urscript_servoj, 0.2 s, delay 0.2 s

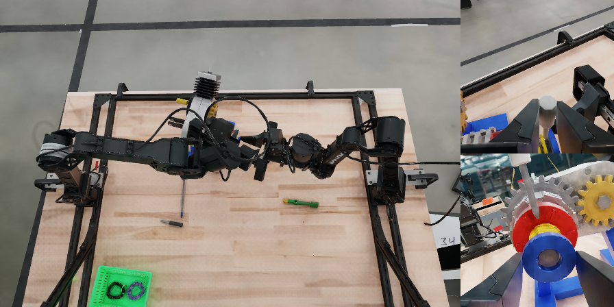R joints -15 114 31 83 1 14, 122 -25 153, 27 96 1, 93 -26 -25, 35. L joints 1 106 86 -27 -47 -39, 121 -3 238, 73 -47 -50, -53 -84 1, 10. Camera -276 -16 1053, 38 2 -92, 0 -100 -3
servoj([-0.2602, 1.9933, 0.5377, 1.4455, 0.0101, 0.2482]) # right
rq_move(143) # right
servoj([0.0093, 1.8569, 1.4931, -0.4796, -0.8172, -0.6884]) # left
rq_move(222) # left

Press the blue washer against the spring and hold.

servoj([-0.2589, 2.0093, 0.5654, 1.4330, 0.0108, 0.2482]) # right
rq_move(179) # right
rq_move(255) # left
